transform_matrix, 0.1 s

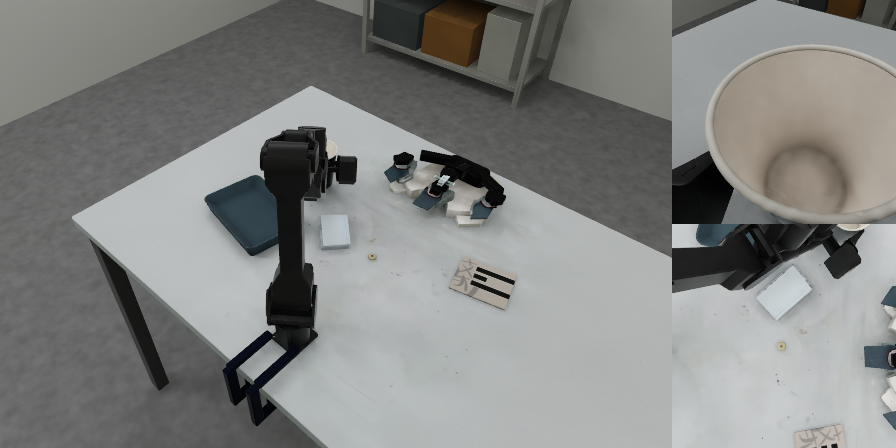R 356 270 68, 70 54 -47, 61 -79 0, 75. Camera -400 -459 878, 54 48 -69, 67 -74 0
matrix: 0.377 0.607 0.700 0.356 0.284 -0.795 0.536 0.270 0.882 -0.003 -0.472 0.068; gripper: 0.075

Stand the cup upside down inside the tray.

matrix: 0.374 0.607 0.701 0.356 0.282 -0.795 0.537 0.270 0.884 -0.003 -0.468 0.070; gripper: 0.071
